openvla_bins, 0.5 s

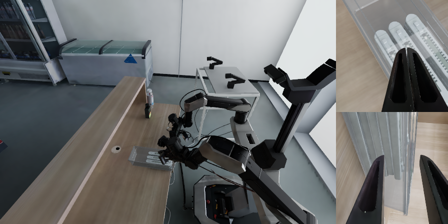R 10 218 999, -37 73 -58, -8 -64 -76, 26. L -46 222 829, -66 8 75, 63 -48 61, 0. Camera 864, 0 -78 -62

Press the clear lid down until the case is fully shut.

150 78 137 133 131 128 63 156 125 80 127 126 129 73
